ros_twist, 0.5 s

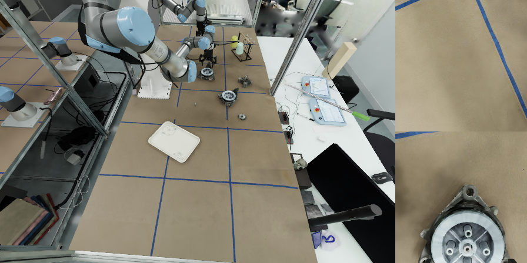R 433 191 103, 0 -1 -100, 98 -18 0, 88. L 354 518 170, 0 0 -100, -40 -91 0, 87. Camera 406 -1131 1004, -2 57 -82, 100 5 1

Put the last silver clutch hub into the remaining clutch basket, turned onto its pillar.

right_twist: {linear: {x: 0.000, y: 0.000, z: 0.046}, angular: {x: 0.00, y: 0.00, z: 0.00}}
right_gripper: {position: 0.088}
left_twist: {linear: {x: 0.000, y: 0.000, z: 0.000}, angular: {x: 0.00, y: 0.00, z: 0.00}}
left_gripper: {position: 0.088}
